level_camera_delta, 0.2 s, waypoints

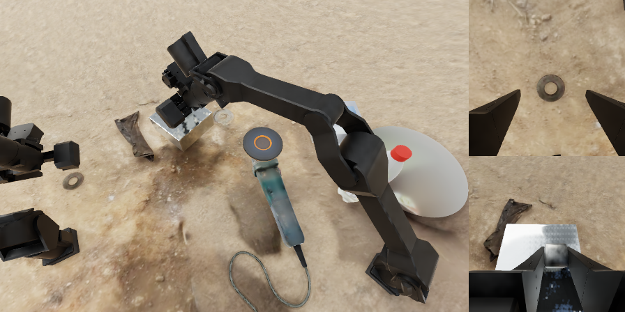R -143 428 424, -54 71 46, 64 -1 77, 23. L -467 493 247, -6 97 22, 96 0 26, 86. Camera 559, 0 86 51, 100 0 0

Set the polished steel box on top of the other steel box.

R512456489502500502477 L500500500500500500499
